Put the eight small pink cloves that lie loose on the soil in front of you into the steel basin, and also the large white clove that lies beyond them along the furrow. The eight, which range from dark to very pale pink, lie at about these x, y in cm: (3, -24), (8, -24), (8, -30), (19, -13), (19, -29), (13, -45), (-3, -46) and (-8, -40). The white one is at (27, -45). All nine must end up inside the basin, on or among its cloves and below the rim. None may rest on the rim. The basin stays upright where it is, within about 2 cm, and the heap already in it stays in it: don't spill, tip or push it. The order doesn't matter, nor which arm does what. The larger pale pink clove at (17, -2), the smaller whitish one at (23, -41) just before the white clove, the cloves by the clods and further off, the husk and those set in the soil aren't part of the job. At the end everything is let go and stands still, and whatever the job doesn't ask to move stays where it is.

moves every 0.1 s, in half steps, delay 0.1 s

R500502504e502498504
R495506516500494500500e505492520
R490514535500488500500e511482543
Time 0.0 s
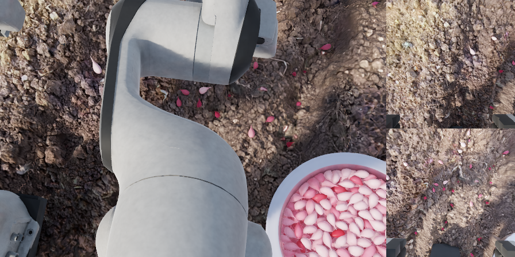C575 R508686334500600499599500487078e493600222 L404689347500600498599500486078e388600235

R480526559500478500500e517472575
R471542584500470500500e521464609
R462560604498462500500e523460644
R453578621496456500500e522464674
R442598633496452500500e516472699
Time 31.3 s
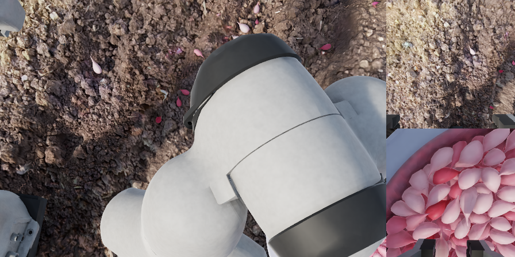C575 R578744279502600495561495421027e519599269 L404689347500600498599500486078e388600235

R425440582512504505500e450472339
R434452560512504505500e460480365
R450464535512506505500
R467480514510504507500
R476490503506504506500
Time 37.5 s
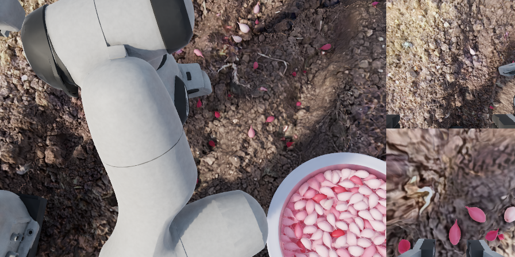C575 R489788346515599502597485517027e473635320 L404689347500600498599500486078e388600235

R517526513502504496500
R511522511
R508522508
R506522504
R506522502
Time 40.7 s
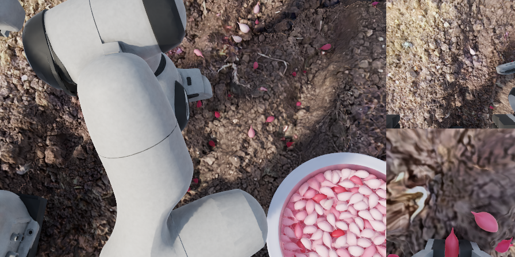C575 R490793346516599503597483515011e471641322 L404689347500600498599500486078e388600235

R508498500500498498507
R508498500
R510482501498498508500
R510466499497498518500
R533440490494498528500
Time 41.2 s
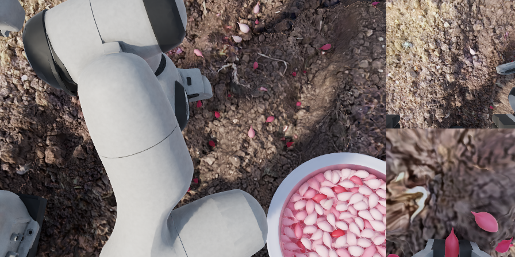C575 R490793346516599502598484515011e473640322 L404689347500600498599500486078e388600235

R555414481494498534500
R584392467496506528500
R603380454499514518500
R606376440497518510500
R596380430496518506500
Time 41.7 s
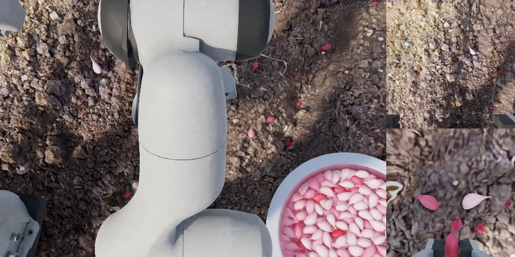C575 R507781344502600502600498506011e501629319 L404689347500600498599500486078e388600235

R589382425496518504500
R587384423496518504500
R591384419496520504500
R595386418496520504500
R595386414496520504500
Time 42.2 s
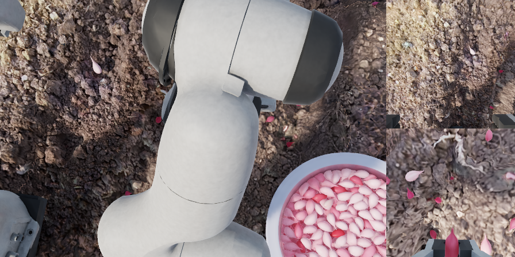C575 R527765333501600502599499490010e514613302 L404689347500600498599500486078e388600235

R592388411496520502500
R588388409496520502500
R584388407496518502500
R571400412496516502500
R561412416498516502500
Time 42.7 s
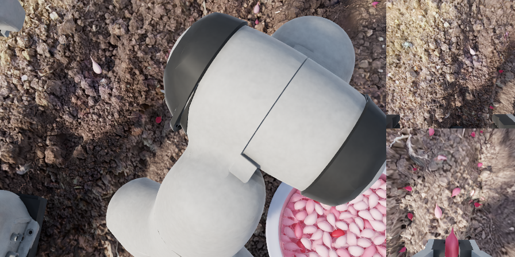C575 R547749320500600501596500474010e518602280 L404689347500600498599500486078e388600235

R551424421498514502500
R547442423498512502500
R547454421498512502500
R551464415498514502500
R553476413498514504500
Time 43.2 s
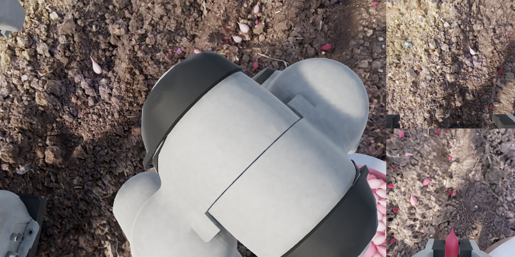C575 R561741309501600501593499463010e513597267 L404689347500600498599500486078e388600235

R553482411498514504500
R553488415498514504500
R534488440498508504500
R536494442498508504500
R540502440498508506500
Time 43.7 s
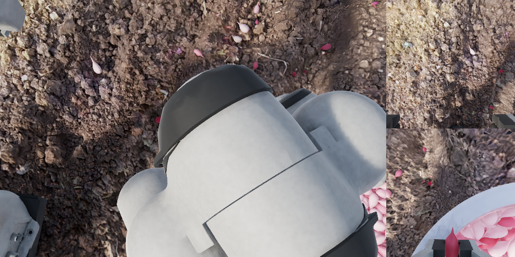C575 R571740296502600501588499453010e515596263 L404689347500600498599500486078e388600235

R548508431498510506500
R553526425498512506500
R553542427498514506500
R550554431498514506500
R539552446498508504500
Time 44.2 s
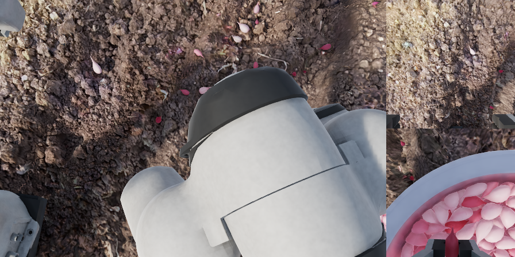C575 R581743283501600501583499444010e521598263 L404689347500600498599500486078e388600235

R530548460
R517534479500498502519
R508522492500496502519
R502508502500496502513
R498498506
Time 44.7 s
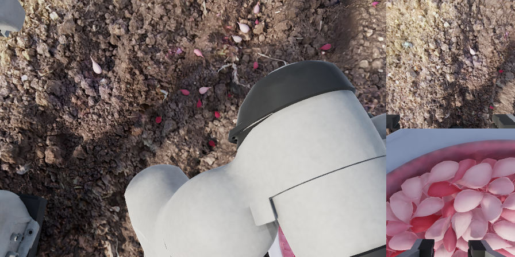C575 R585750277500600499581499442030e530602266 L404689347500600498599500486078e388600235

R493480510
R487466513
R470450532
R451436547
R432428560
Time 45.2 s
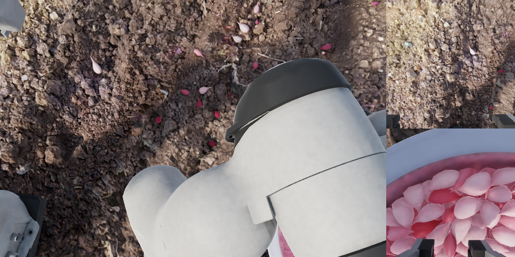C575 R585747281501600499582498443030e527601266 L404689347500600498599500486078e388600235

R418424563
R421430549
R430440534
R447456515
R460470504
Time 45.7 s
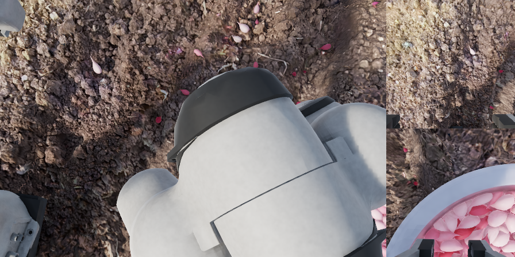C575 R577738291501600500582499443030e516596262 L404689347500600498599500486078e388600235

R468480496
R472486494
R474488494
R474488494
R478488497
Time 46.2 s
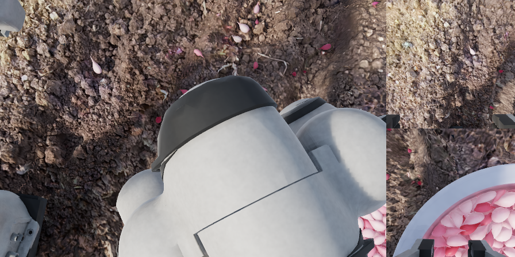C575 R575737291500600500582500443030e512595260 L404689347500600498599500486078e388600235

R484490499
R492492500
R498498500
R500500500
R502504500
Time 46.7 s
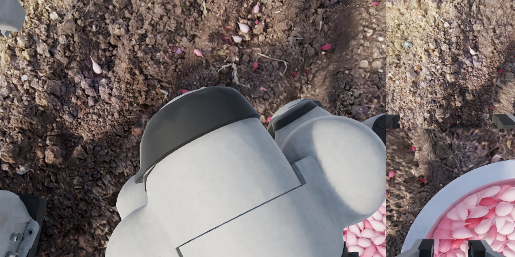C575 R572735291500600500582500443030e510595258 L404689347500600498599500486078e388600235

R504504500
R504504500
R504504500
R504504500
R504504500
R504504500
R504504500
R501506510500494500500e509502511
R498514536500480498500e521506525
R487526575498458498500e535512548
R473542621498434496500e549520579
R450562661498412496500e557532614
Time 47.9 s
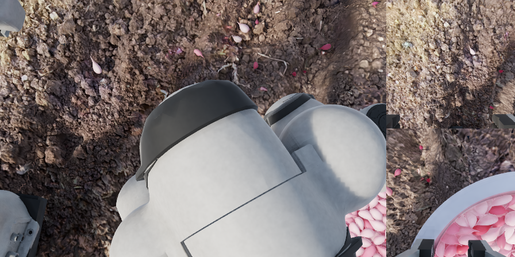C575 R569737299500600498590499457030e511596264 L404689347500600498599500486078e388600235

R420584692498394498500e555546646
R383604707498380498500e539562677
R347620705498372498500e514578695
R389596642500408498500e505566649
R368602628500408500500e481576647
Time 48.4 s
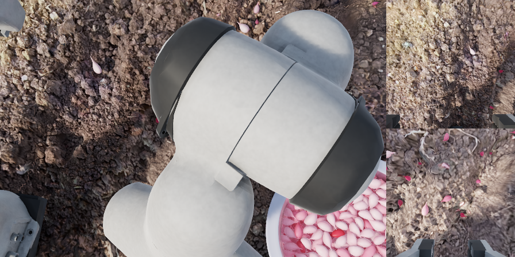C575 R544751334502600497597499526030e514604286 L404689347500600498599500486078e388600235

R347606615502400500500e457584644
R311614609504390502500e431594644
R288618591504392502500e410600637
R298614564504404504500e405598616
R339596538504422502500e414586589
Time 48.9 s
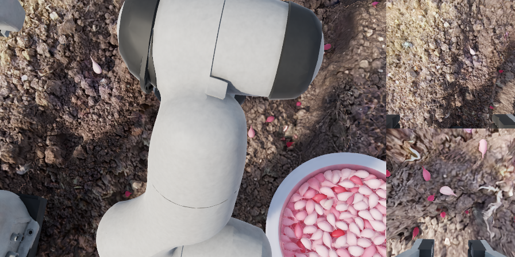C575 R507769351500600498561502579030e505616308 L404689347500600498599500486078e388600235

R402570524504446500500e440564560
R463540520506470498500e470540534
R501518518506484498500
R519506517506492498500
R521500515506494498500
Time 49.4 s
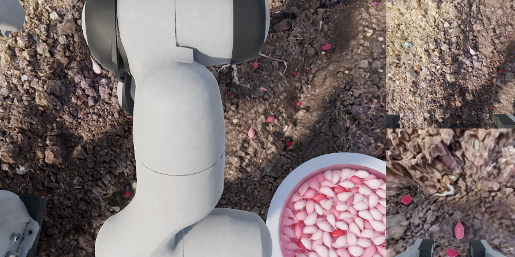C575 R492778352499600497544503590030e495625317 L404689347500600498599500486078e388600235

R519500513506494498500
R517500511506494498500
R515500509
R510502505
R504502502
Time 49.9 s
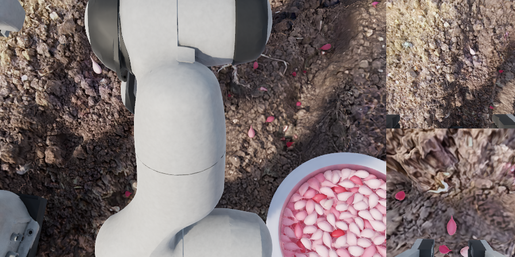C575 R495777354500600500541500591030e496625317 L404689347500600498599500486078e388600235

hold
hold
hold
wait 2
R500518502504502498500
R500534504508502496500
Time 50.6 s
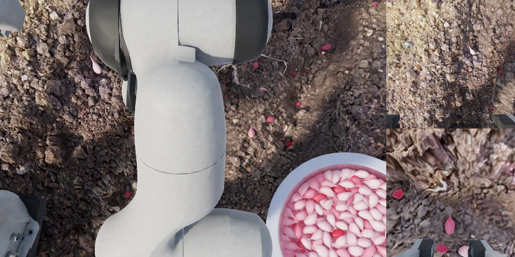C575 R495778354500600500541500591030e496626318 L404689347500600498599500486078e388600235

R500550504510502495500
R500556502510502493500
R500552502510504493500
R500542504506504494500
R500532506504506496500
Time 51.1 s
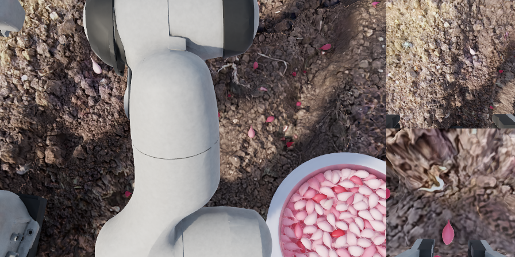C575 R495786354502600507539493592030e493634323 L404689347500600498599500486078e388600235

R500522508502506498500
R502516508502508498500
R500512506500508498500
R500512504500508498500
R500512502500508498500
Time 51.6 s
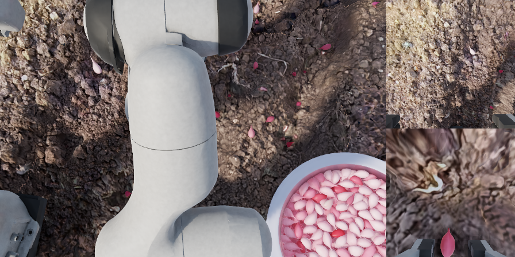C575 R495789355503600508539492592030e492638325 L404689347500600498599500486078e388600235

R500512498500506498500
R500512496500506498500
R498512494500506498500
R498510496500506498500
R498510496500506498500
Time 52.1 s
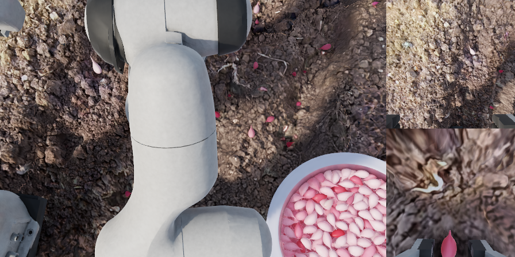C575 R495790354503600508539492592030e492639326 L404689347500600498599500486078e388600235

R498508496500506498500
R498508496500506498500
R498508496500506498500
R498508496500506498500
R498508496500506498500
R500508496
R500508496
R500508496
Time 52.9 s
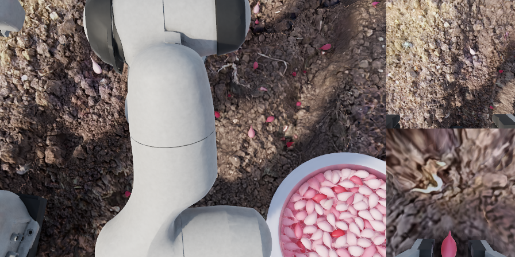C575 R495790354503600509540491591030e491639326 L404689347500600498599500486078e388600235

R500508496
R500508496
R500508496
R500508496498504498495
R500508496498504498495
R498508496498504498494
R498508496498504500494
R498508496498504500495
R498506494498502500495
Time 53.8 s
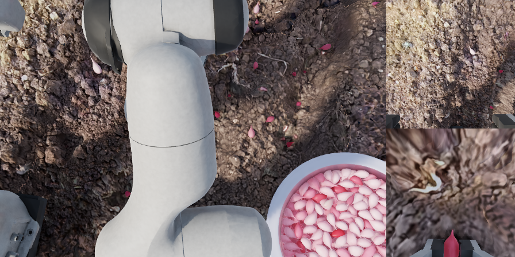C575 R495791355504600509541490591012e491640326 L404689347500600498599500486078e388600235

R498506494498502500495
R498506494498502500495
R498506494498502500507
R498506494
R498492494
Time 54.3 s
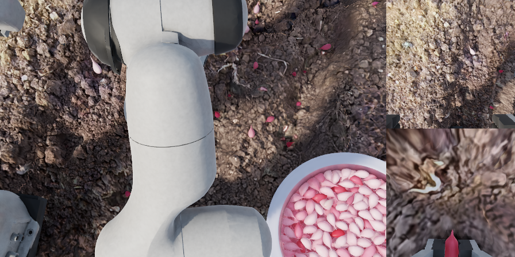C575 R495791355504600509542490590011e490640326 L404689347500600498599500486078e388600235

R498478494
R498458494
R498438494
R498430494
R500424496
R500434494
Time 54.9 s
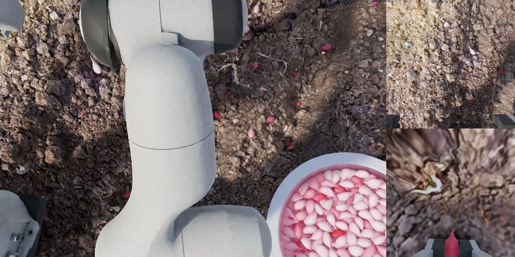C575 R495788355504600509542490590011e490638325 L404689347500600498599500486078e388600235

R502444494
R502456492
R502462492
R502464492
R502466494
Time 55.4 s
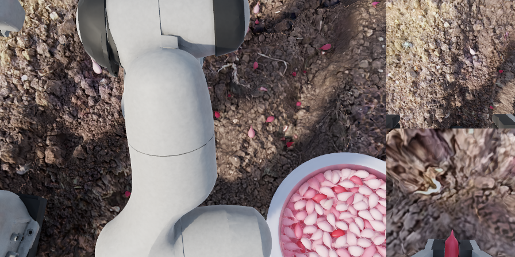C575 R495785354504600508542491590011e490634323 L404689347500600498599500486078e388600235

R502466496
R502470502
R500478504
R500488504
hold
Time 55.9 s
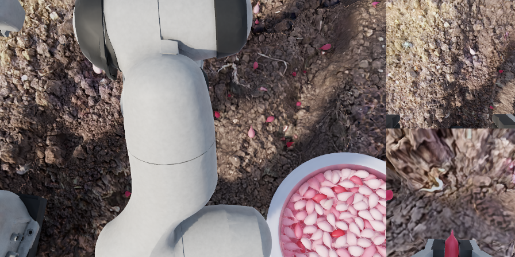C575 R495781354504600508542491590011e491630320 L404689347500600498599500486078e388600235

R500506502
R502508502
R502508502
R502508502
R500508502
R500508502
R500508502
R500508502
R500506504
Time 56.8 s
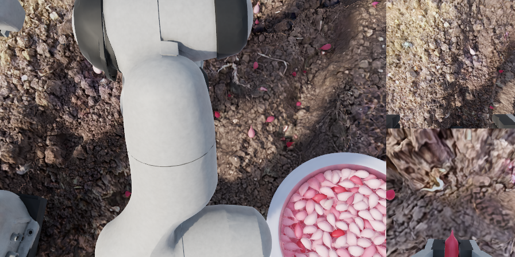C575 R495781353504600507542492590011e491629320 L404689347500600498599500486078e388600235

R500504506
R500502508
R500500506
hold
hold
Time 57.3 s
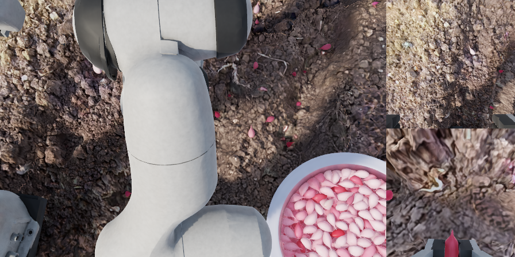C575 R495781354504600508542491590011e491630320 L404689347500600498599500486078e388600235

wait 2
R508486496492498504500
R516472493481498509500
R543452483483514509500
R567428478487528509500
R594406464494540506500
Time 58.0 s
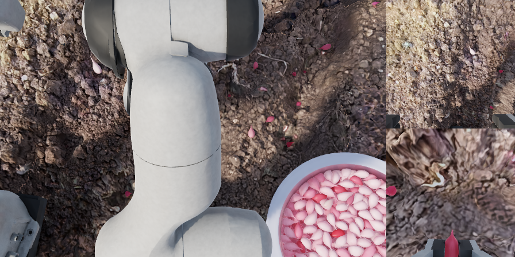C575 R500779354502600502547497588011e497626317 L404689347500600498599500486078e388600235

R608392442496546506500
R611384425496550504500
R607380414496552504500
R602378408498552504500
R598378404498552504500
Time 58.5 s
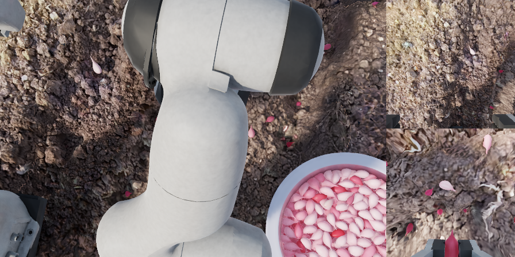C575 R521766346502600501568498574011e508615306 L404689347500600498599500486078e388600235

R595380396498552504500
R593382391498552504500
R576396396500546504500
R560410405500540504500
R547422413500536504500
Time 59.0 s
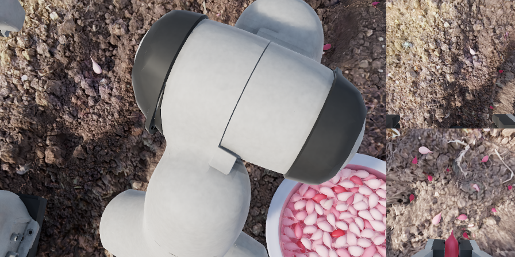C575 R543747330501600500588499548011e512601283 L404689347500600498599500486078e388600235

R528442430500528502500
R530456428500528502500
R533466422498528502500
R542470410498530502500
R535474422498524502500
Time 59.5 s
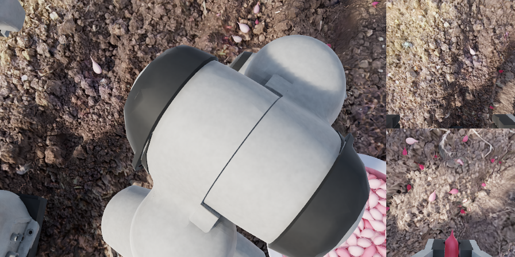C575 R553741319501600501595499532011e511597270 L404689347500600498599500486078e388600235

R533480420498526502500
R531484418498526502500
R535488412498530502500
R527490423498526502500
R525490419500526502500
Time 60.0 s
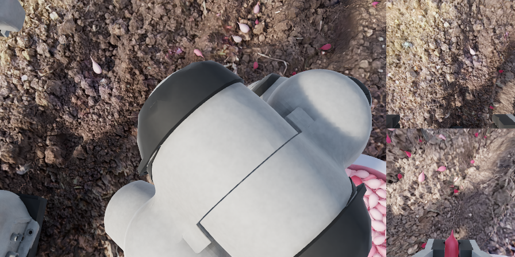C575 R561740307501600500598499518011e512596265 L404689347500600498599500486078e388600235

R525490417500526502500
R528490410500528502500
R521490423500524502500
R519492421500524502500
R519496419502526502500
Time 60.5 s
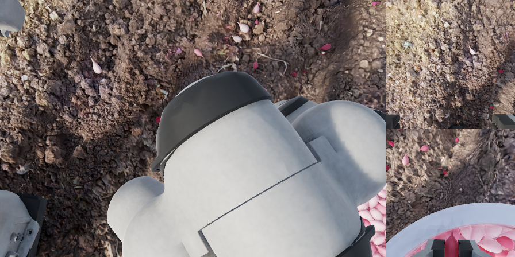C575 R570740292501600499600499500011e514596261 L404689347500600498599500486078e388600235

R521500411502528502500
R515502425502522502500
R512518427502522502500
R512534429502524502500
R515548423500526500500
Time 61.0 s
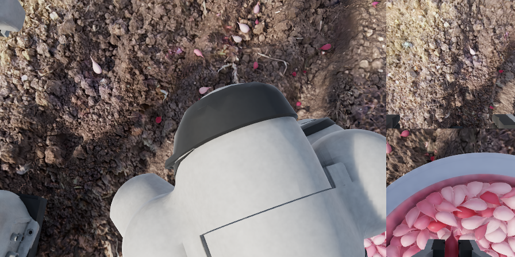C575 R575741279500600501599500484011e517597260 L404689347500600498599500486078e388600235

R512548433498522500500
R511544447496512500500
R512538465496504500500
R509528481498500500520
R507520490498500500520
